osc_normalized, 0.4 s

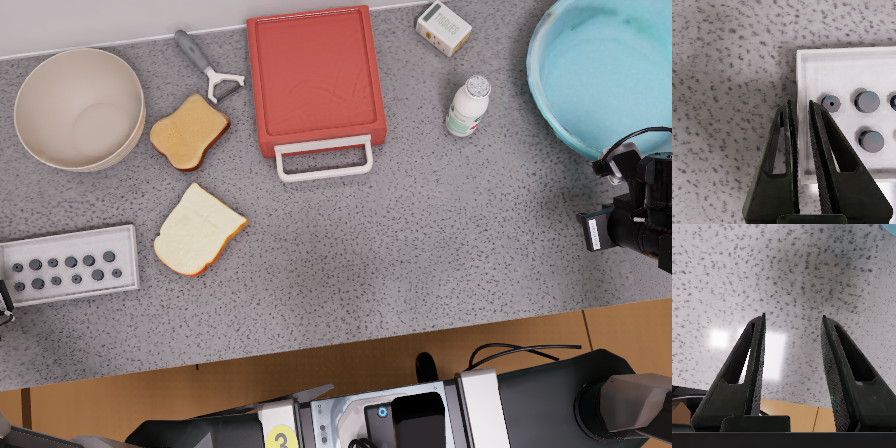R 262 -332 127, 42 6 -91, 15 -99 0, 33. L 311 533 71, 65 1 -76, 0 -100 -1, 14. Camera 109 54 987, 22 -3 -98, -15 -99 0

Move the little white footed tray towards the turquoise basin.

[0.000, 0.000, 0.000, 0.000, 0.000, 0.000, 0.32, -0.004, 0.002, -0.073, 0.003, -0.004, 0.001, 0.71]
